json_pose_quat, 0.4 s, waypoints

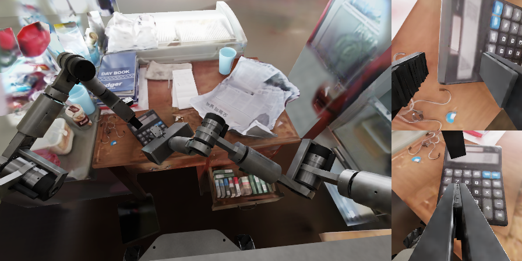R 525 102 63, 54 48 -69, 66 -75 -1, 0. L 625 190 46, 5 -29 -96, -74 -66 16, 64. Base. Head -5 57. Camera 173 -6 639, 55 -7 -84, -9 -100 2
{"right": {"position": [0.525, 0.102, 0.063], "rotation": [0.143, -0.861, -0.322, -0.366], "gripper": 0.000}, "left": {"position": [0.625, 0.190, 0.046], "rotation": [0.126, 0.906, -0.395, 0.082], "gripper": 0.064}, "base": [0.000, 0.000, 0.000], "head": [-0.087, 0.993]}

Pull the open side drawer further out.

{"right": {"position": [0.448, 0.078, 0.119], "rotation": [0.201, -0.801, -0.427, -0.370], "gripper": 0.001}, "left": {"position": [0.601, 0.209, 0.106], "rotation": [0.126, 0.906, -0.395, 0.084]}, "head": [-0.085, 0.991]}
